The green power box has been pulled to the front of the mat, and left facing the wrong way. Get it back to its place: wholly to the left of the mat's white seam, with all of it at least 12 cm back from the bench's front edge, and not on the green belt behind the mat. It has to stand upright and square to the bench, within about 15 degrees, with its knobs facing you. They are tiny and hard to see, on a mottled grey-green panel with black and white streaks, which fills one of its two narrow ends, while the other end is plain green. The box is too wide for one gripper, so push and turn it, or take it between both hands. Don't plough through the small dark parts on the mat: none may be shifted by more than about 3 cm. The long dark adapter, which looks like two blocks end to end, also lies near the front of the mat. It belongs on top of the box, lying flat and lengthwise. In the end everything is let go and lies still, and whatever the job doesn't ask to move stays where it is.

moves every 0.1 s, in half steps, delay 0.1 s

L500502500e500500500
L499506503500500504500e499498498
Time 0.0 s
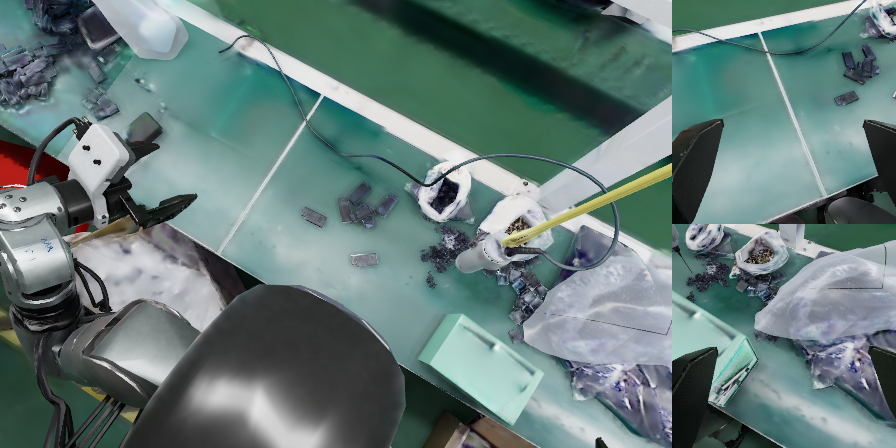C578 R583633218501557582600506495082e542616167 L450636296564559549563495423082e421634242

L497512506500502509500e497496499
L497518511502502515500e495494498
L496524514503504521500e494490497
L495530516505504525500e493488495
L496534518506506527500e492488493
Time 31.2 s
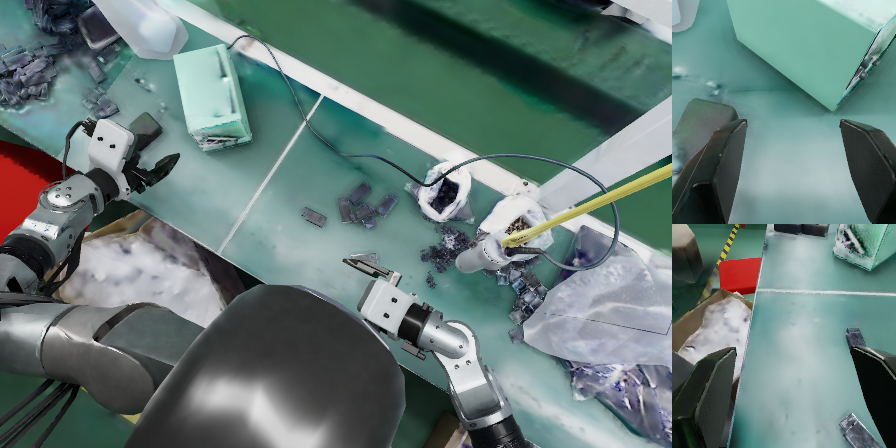C578 R499657263417533546548499588062e552633199 L431668318544556570584501446055e413612250

L467492498489504509500
L477492499492502507500
L478494501492502507500
L476498502490502506500
L469500502489504509500
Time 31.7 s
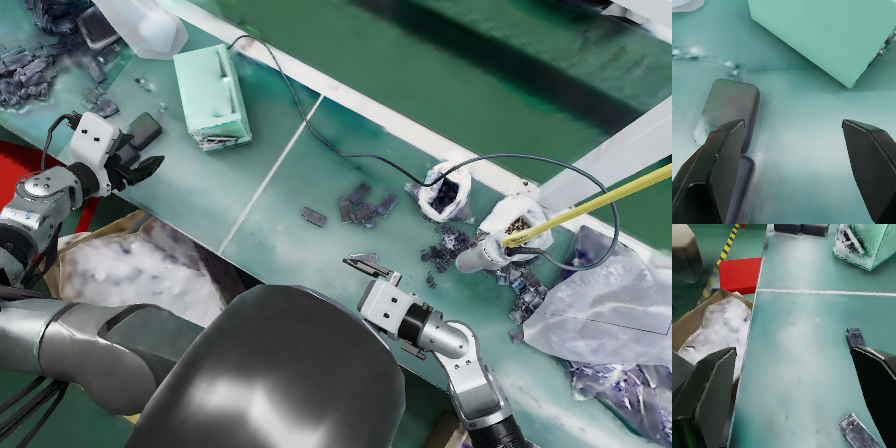C578 R499657263417533546548499588062e552633199 L425668317542564565583502444056e412608252

L468500500487502510500
L473498501491502508500
L478500501490502506500
L478500501491502505500
L479502500492502507500
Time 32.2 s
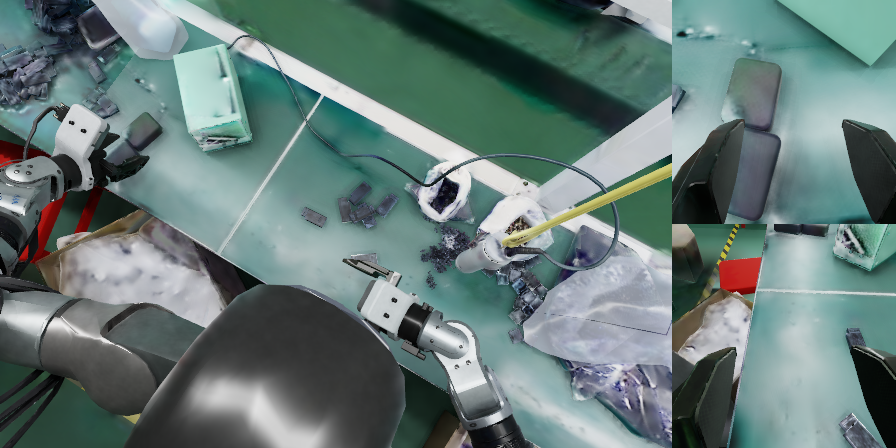C578 R499657263417533546548499588062e552633199 L419668317539572557582502442056e413607255

L481502499492502507500
L484502500492502507500
L484502500492502507500
L486502499494502506500
L486502499494502506500
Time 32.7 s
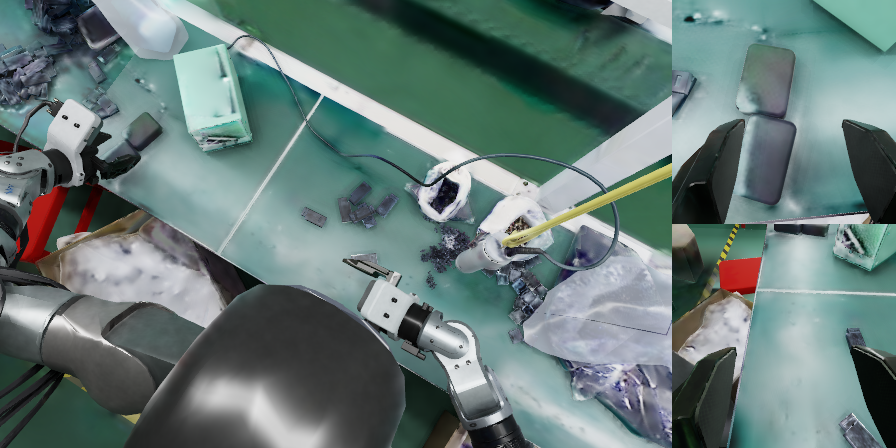C578 R499657263417533546548499588062e552633199 L415669317537576554581501442056e414606257

L488500500494502506500
L490500499496502505500
L491500500496502505505
L491500500498502504505
L488500500496502505500
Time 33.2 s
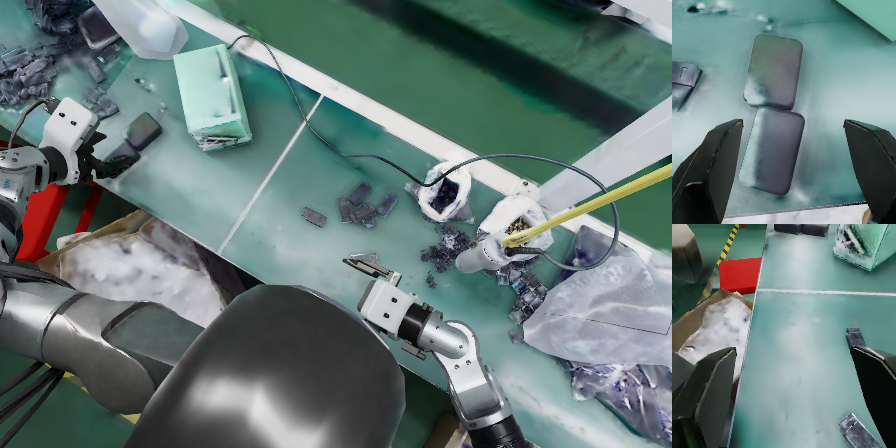C578 R499657263417533546548499588062e552633199 L414669317536578552581502441060e414607258

L490500499
L490500499495502503500
L491500500495502503500
L488500500494502506500
L488500500496502505500
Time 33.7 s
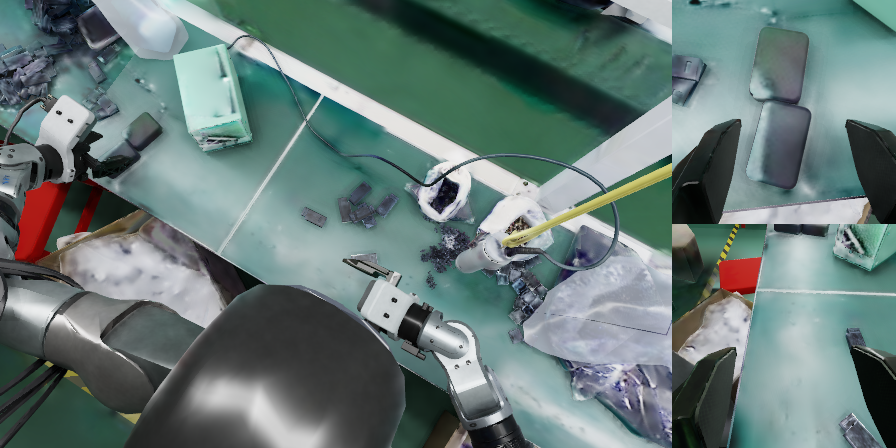C578 R499657263417533546548499588062e552633199 L412670317535580549580501441061e415607260

L488500500496502505500
L488500500496502505500
L489502497496502505500
L495500498
hold
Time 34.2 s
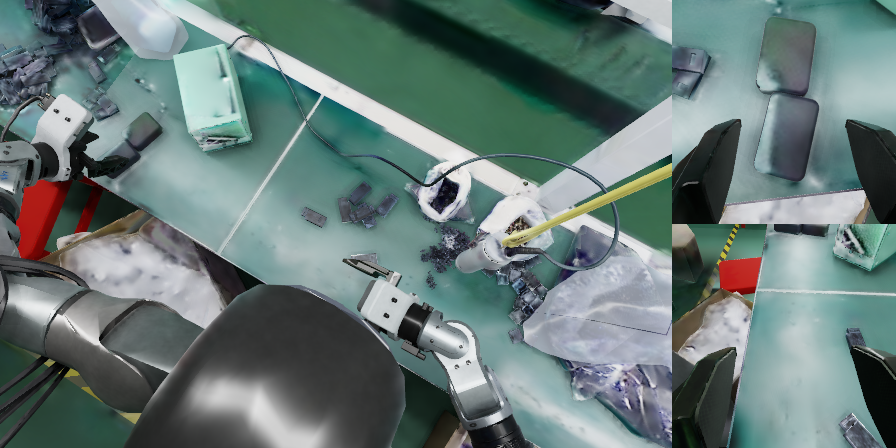C578 R499657263417533546548499588062e552633199 L410670317534581547580501440061e415608261

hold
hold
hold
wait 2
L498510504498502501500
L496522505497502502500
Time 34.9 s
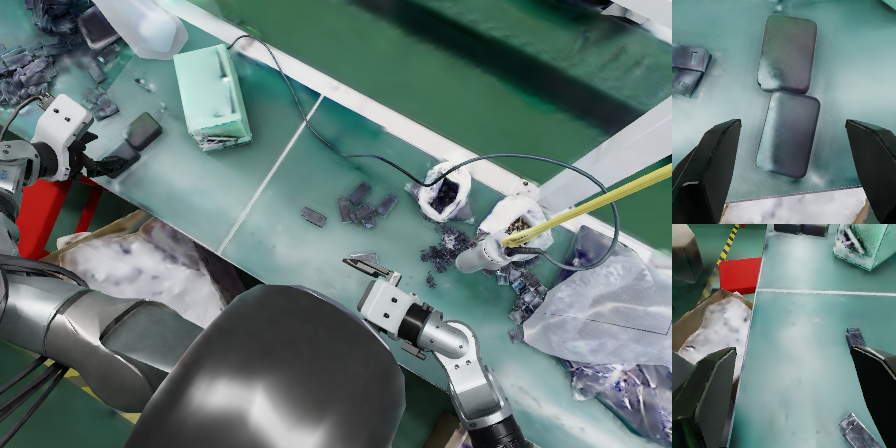C578 R499657263417533546548499588062e552633199 L411670317534582546579501439061e416609261

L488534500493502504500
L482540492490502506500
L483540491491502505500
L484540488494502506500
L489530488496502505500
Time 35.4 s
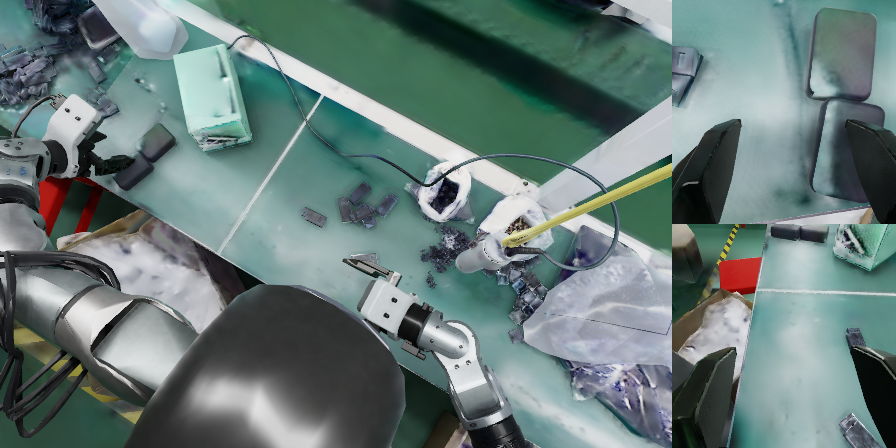C578 R499657263417533546548499588062e552633199 L410676319536582544578500437061e419616265

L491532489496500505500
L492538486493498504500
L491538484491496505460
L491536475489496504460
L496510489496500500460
